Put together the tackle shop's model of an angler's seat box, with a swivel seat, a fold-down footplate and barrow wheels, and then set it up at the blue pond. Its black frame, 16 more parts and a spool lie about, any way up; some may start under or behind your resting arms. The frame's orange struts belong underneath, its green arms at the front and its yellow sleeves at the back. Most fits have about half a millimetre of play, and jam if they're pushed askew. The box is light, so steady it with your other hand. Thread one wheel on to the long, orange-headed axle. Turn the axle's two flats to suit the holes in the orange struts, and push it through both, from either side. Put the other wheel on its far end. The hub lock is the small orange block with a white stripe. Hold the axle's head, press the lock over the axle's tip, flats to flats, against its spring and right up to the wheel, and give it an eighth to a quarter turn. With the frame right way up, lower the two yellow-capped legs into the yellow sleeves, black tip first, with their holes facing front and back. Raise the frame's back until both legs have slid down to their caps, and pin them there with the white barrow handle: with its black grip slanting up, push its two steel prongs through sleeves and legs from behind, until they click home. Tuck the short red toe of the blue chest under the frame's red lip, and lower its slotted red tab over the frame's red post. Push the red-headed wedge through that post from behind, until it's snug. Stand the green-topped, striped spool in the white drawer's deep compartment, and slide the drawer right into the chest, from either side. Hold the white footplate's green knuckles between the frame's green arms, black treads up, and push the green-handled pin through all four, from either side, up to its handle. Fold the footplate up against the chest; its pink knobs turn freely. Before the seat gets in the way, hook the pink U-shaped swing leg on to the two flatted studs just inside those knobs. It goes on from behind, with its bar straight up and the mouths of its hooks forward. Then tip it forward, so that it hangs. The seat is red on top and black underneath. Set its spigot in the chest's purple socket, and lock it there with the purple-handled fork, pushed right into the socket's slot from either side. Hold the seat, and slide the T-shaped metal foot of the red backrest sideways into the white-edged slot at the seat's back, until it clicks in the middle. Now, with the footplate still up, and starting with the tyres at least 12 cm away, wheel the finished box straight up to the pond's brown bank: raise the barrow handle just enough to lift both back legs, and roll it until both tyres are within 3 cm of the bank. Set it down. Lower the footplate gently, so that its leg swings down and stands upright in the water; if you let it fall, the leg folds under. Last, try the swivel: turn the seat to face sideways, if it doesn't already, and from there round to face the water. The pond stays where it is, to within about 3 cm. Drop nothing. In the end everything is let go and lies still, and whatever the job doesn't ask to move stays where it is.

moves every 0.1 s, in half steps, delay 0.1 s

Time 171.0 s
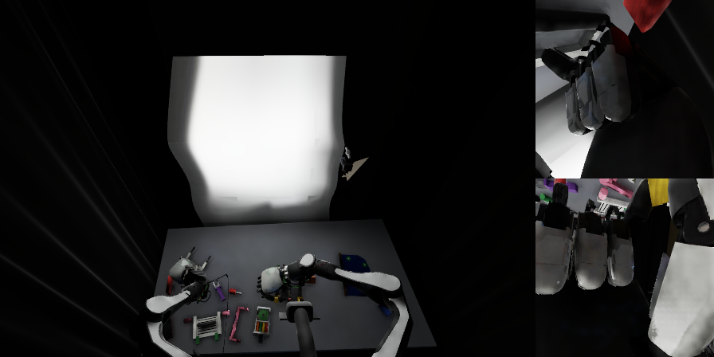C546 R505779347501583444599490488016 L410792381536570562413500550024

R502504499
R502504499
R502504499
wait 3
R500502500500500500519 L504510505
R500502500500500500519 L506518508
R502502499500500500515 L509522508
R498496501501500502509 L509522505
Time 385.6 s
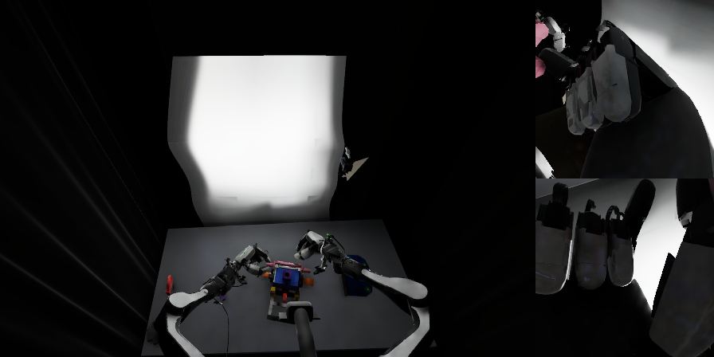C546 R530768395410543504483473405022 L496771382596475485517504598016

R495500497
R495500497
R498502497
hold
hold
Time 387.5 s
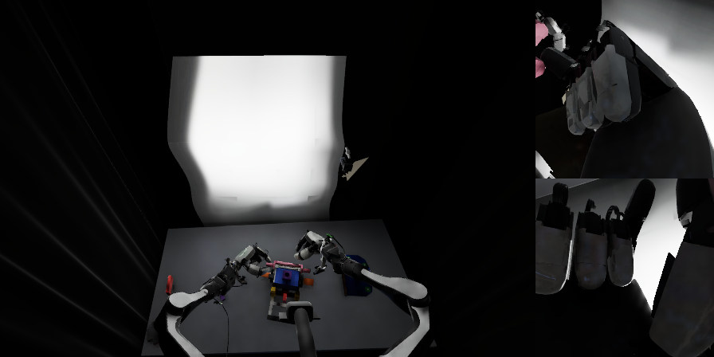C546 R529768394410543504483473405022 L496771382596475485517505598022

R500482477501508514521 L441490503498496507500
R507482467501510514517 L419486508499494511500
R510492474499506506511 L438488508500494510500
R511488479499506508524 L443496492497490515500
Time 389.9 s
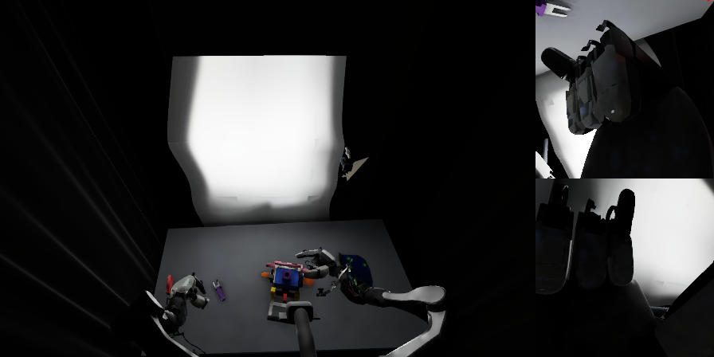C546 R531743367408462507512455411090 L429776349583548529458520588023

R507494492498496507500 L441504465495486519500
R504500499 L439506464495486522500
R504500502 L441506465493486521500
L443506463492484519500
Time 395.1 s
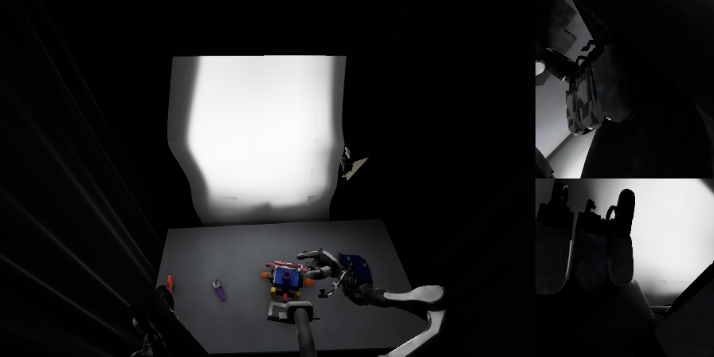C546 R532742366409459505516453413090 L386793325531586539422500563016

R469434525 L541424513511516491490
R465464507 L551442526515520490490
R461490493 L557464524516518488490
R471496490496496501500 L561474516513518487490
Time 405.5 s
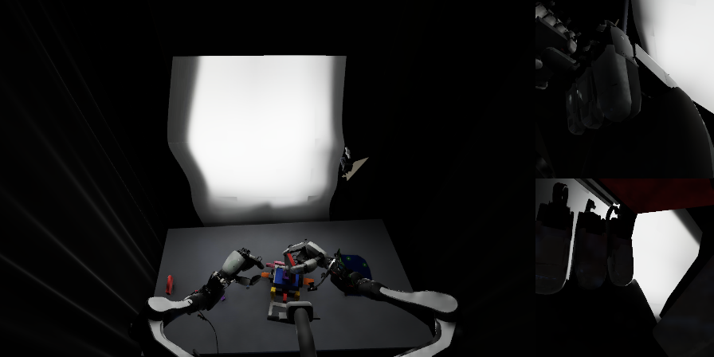C546 R518731365406468490522465409071 L488750364595498469526450583022

R498508504518488488490 L451534508504510525505
R498508504518488488490 L449536510504510528505
R497510500522484485490 L444544506504514530505
R498508501517488489490 L454536506503510523505
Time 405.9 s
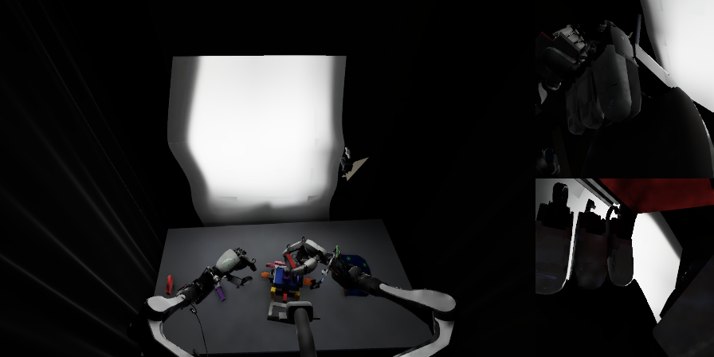C546 R517733365405478477528474408071 L480756365591513461540454579022

R498506504518488491490 L451536508503510523505
R497508502521484488490 L445538508504514528505
R498506504517486489490 L457534506504512525505
R498506504517488489490 L453534509504510525505
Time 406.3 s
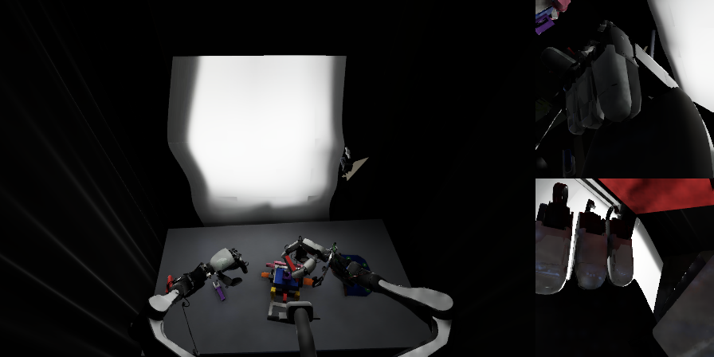C546 R517735364407492463538485409071 L468764366583532454556461573023

R497508502522484485490 L447540507504514528505
R497506502517488489490 L457534506503512523500
R497506505518488491490 L453534509503512523500
R497508502521484488490 L449538507503514526500
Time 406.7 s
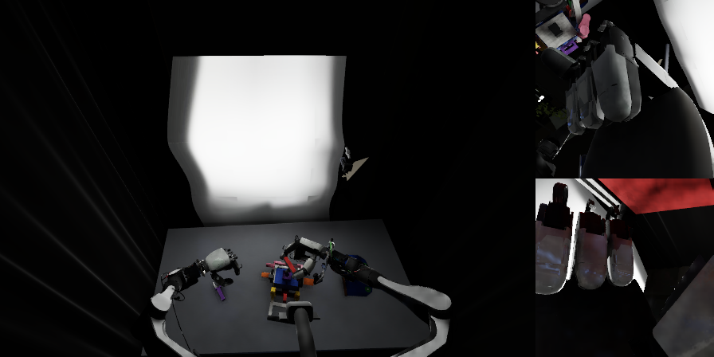C546 R517737364411503455544491411071 L460770367574544449566469569023

R497506502515488490490 L458534508503510523500
R497504502517488489490 L457534506503512523500
R496508501523484487490 L449540507504514528500
R497506502518488491490 L457534506503512523500
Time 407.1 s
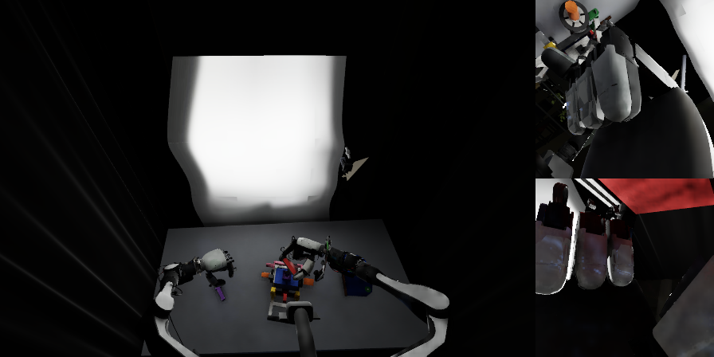C546 R517740363417519447554499416070 L450777369559557444577481562023

R496504501515486490490 L457534506503512523500
R496508501520484487490 L451538506503514526500
R495506504518488491490 L458534505502512522500
R494506502520486489490 L475544497501508517500
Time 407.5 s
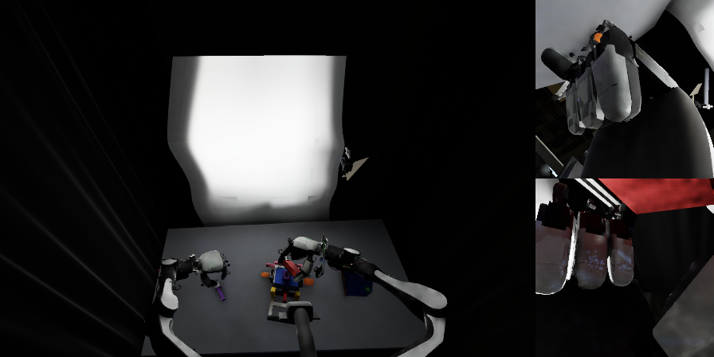C546 R516742363425532442562504422070 L440784370544568441584494555023

R496510501525482483490 L487556487500506513500
R494510499528480483490 L494542487499504508500
R493508501526478485490 L500522490
R492510499528478483490
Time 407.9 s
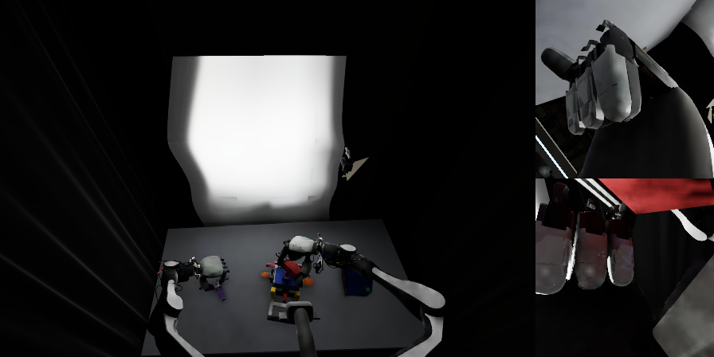C546 R516744362437550440572509432070 L438792368536570439586500551023

R491510502528478483490
R489508496528478483490
R489508493528478483490
R489508493528478483490
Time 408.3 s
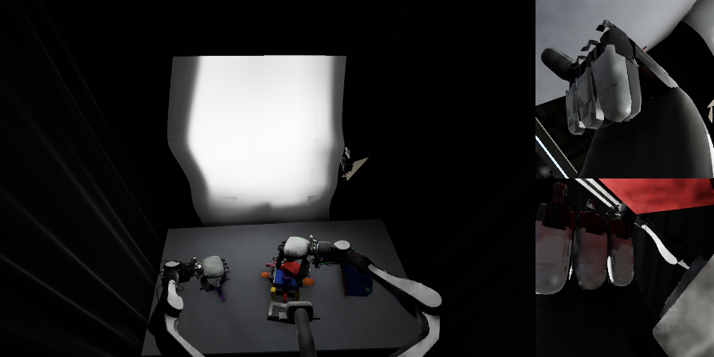C546 R516748363454569444583510445070 L438792368536570439586500551023

R489510493526478485490
R488510494526476485490
R489510496528476483490
R489510496528478483490
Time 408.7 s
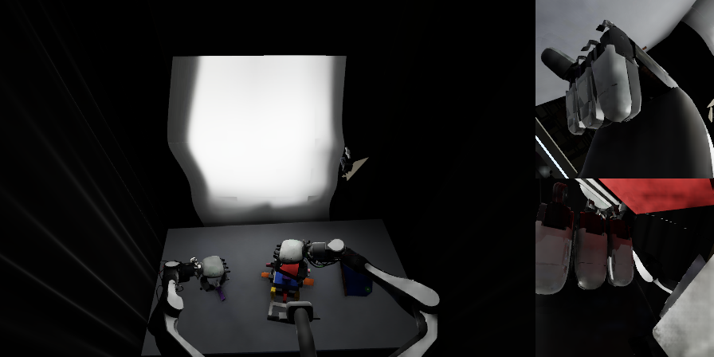C546 R516750362472583452591508460070 L438792368536570439586500551023

R489510493528478483490
R489510493528476483490
R489510493528476483490
R489514496520484489490
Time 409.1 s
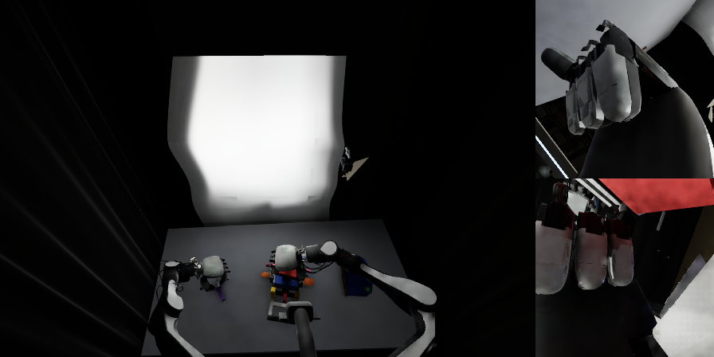C546 R515753362490594466597502475070 L438792368536570439586500551023

R489514496509492495490
R496516498
R498516501504498499490
R498516501506498498490
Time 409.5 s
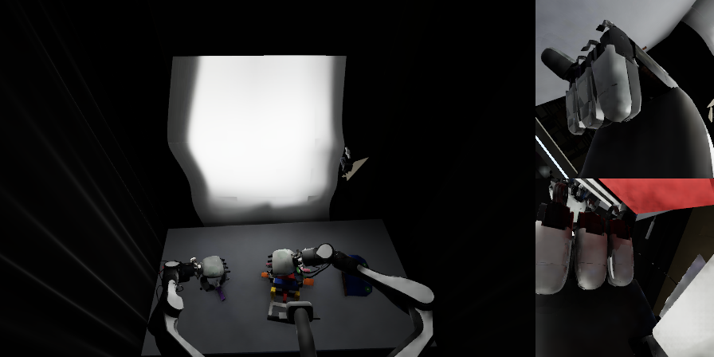C546 R514756361495596472598499481070 L438792368536570439586500551023

R497516500
R496514498
R497508500
hold
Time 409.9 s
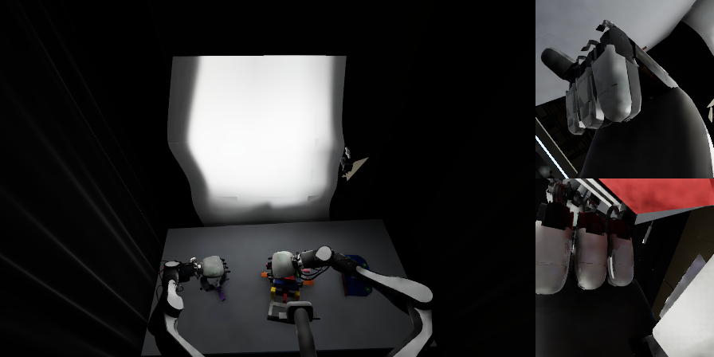C546 R514759361497596474598499482070 L438792368536570439586500551023

hold
hold
hold
hold
hold
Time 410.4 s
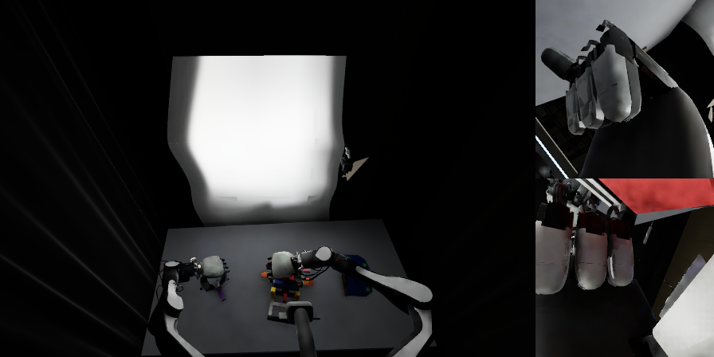C546 R514759361497596474598499482070 L438792368536570439586500551023

hold
R501504502 L505516491
R501506504502500499490 L510530484499502498500
R502508503 L512528483
R502508503 L515526483
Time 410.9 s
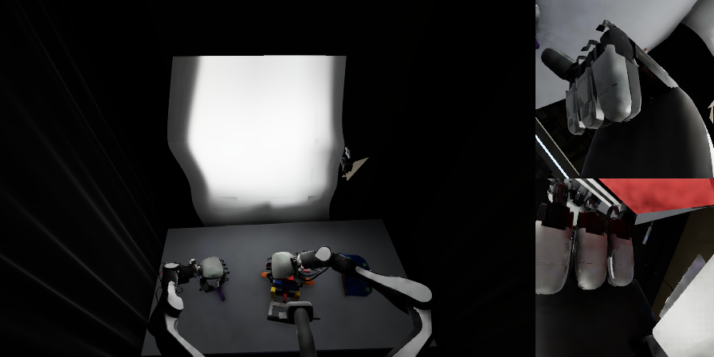C546 R514759361497597474598499483070 L437794367536571440586500551023

R502510503 L514522486
R500508500 L508516491
R500510500 L503508495
R502514499 L503508495
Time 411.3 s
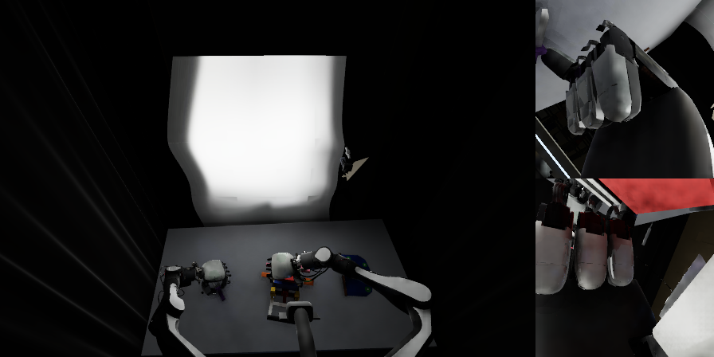C546 R514760361496597475599499483070 L439797366537571440586499551023

R501518494 L503504498
R498520491502498499490 L502502499
R502522496
R506524501499500498490 L503502498
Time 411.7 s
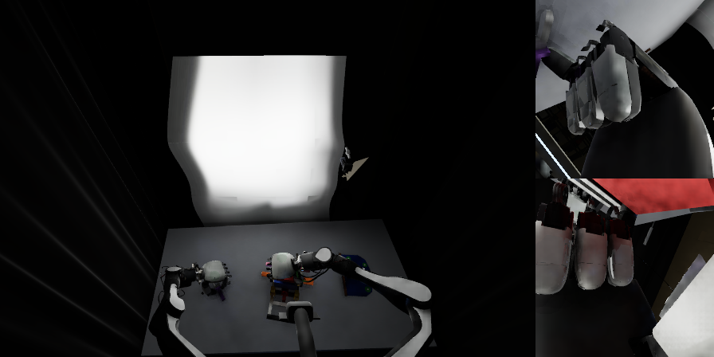C546 R513761361495597475598501482070 L439798365536571439586500551023

R506526501
R502526496498500494490
R503522498499500493490
R502518499
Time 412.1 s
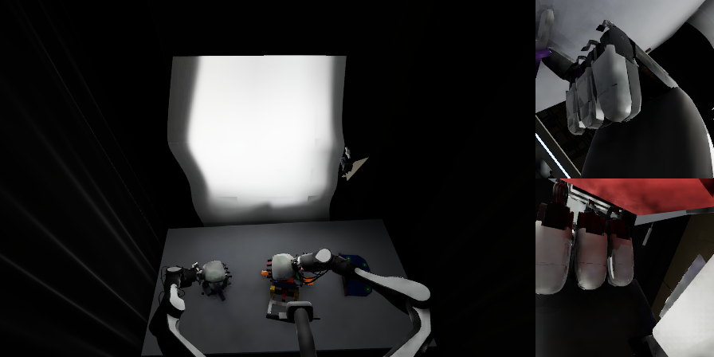C546 R513763360495596474598501482070 L439798365537570439586500551023

R503514500
R503512500
R503512500
R503512500
R503510500
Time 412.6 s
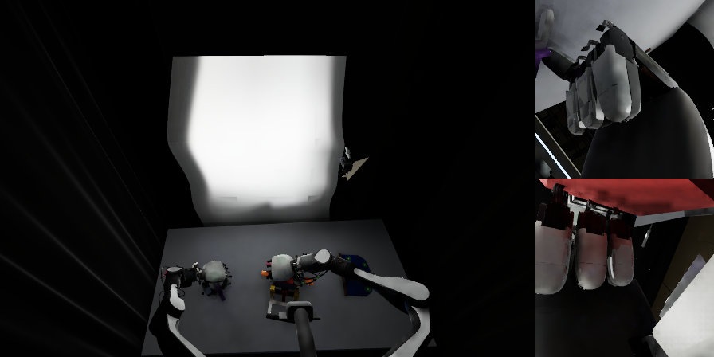C546 R513764360495596474598500482070 L440798365537570439586500551023

R503508500
R503508500
R501508502
R501506502
R501506502
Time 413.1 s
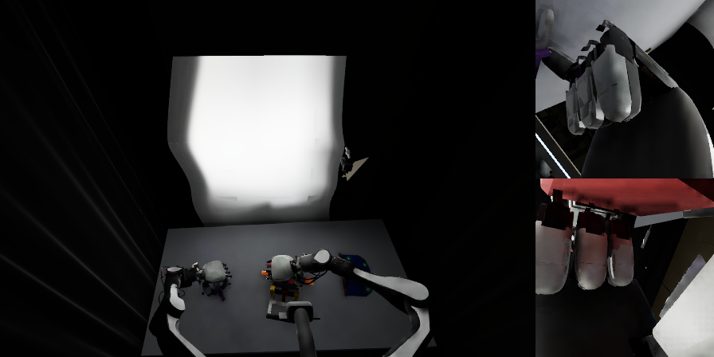C546 R513764360496596474598499482070 L440798365536570439586500551023

hold
hold
hold
hold
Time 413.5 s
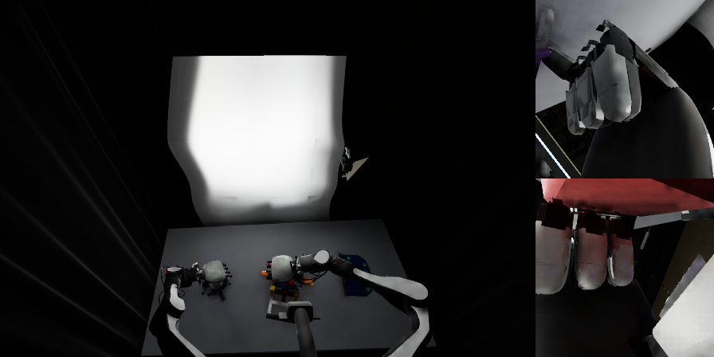C546 R514765360497596474598498482070 L440798365536570439586500551023

hold
L498502501502500499496
L498502501
L500502500500500500476
L500502500500500500477
L500502500500500500487
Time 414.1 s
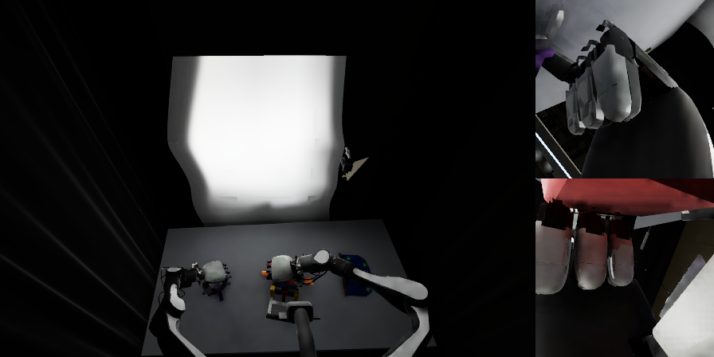C546 R514765360497596474598498482070 L439798365537570439586499551015

L500500500500500500490
L500500500500500500490
L501500502500500500490
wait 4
R500488500491500502490 L501472502499492498490
R499478498484500502490 L504442502498484497490
R500482500488500504490 L501448502498488497490
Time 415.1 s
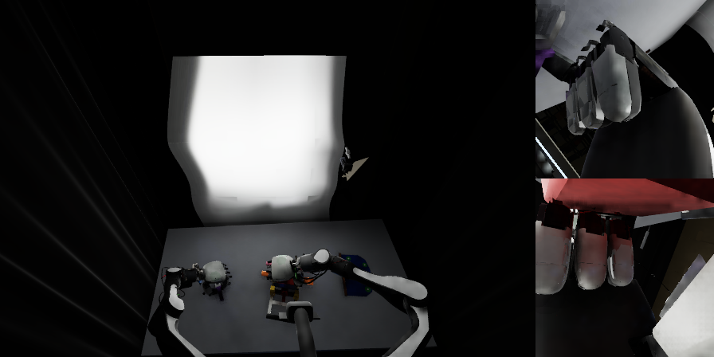C546 R514765360497596471598498482070 L441797364538570439585500553014

R498482501488500504490 L503456510498480494490
R500482497481500505490 L511468511495472494490
R500480500478500505490 L526470507491466489490
R500480503478500505490 L531474506491466489490
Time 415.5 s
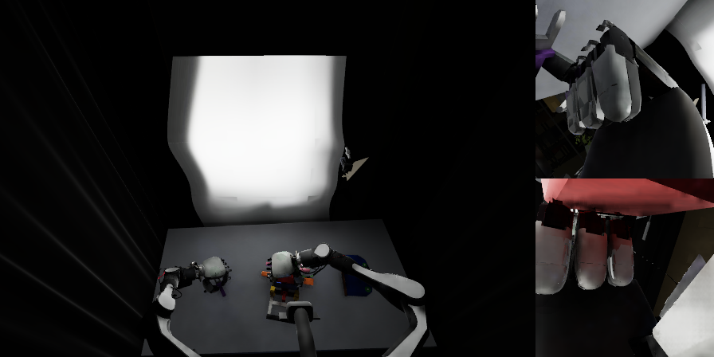C546 R514763360495592462598498483070 L443790366550566444576499565014

R500484503478500505490 L535476508491464489490
R498486501478500505490 L533476510490464490490
R500490500478500505490 L533478510490464490490
R500490500478500505490 L533478510491466489490
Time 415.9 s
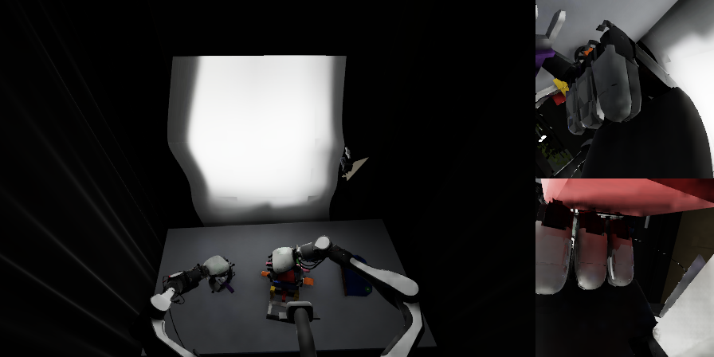C546 R514761361494587451598497483070 L449787367564559451561499579014

R500492500477500506490 L535478508491466489490
R500494500477500506490 L535478508491464489490
R502498499484500502490 L521484504494476492490
R502498499486500501490 L520484502494480492490
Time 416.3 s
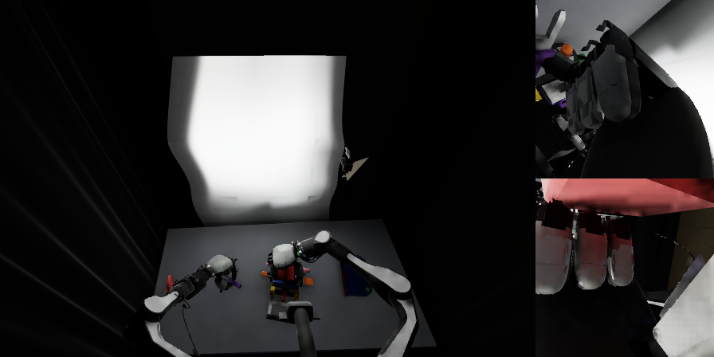C546 R514760361491579439599498483070 L457784368578552466540501592014

R500496497484500502490 L519486505495480494490
R499494498485502504490 L521484507493478491490
R499494498490502503490 L514488504495486494490
R500494497 L510490503496488495490
